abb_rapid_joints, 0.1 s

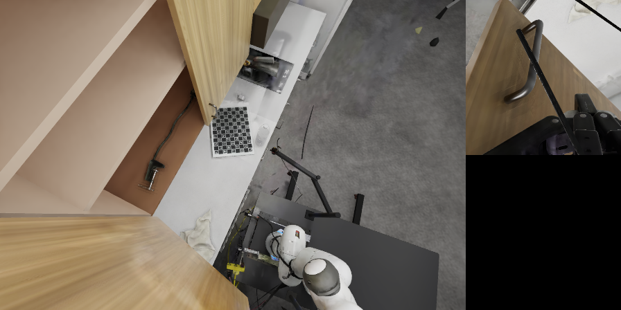R joints 9 -18 42 -78 -24 54 92, 260 240 646, 24 -48 -84, 83 55 -7, 0. Camera 317 -65 1337, 10 -28 -96, -94 -35 0
MoveAbsJ [8.6,-17.7,42.3,-77.6,-23.5,54.2,91.8], vmax, fine, tool0;
g_MoveTo 0.5;

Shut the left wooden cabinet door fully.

MoveAbsJ [8.5,-25.6,38.4,-90.9,-26.5,60.1,95.8], vmax, fine, tool0;
g_MoveTo 0.0;
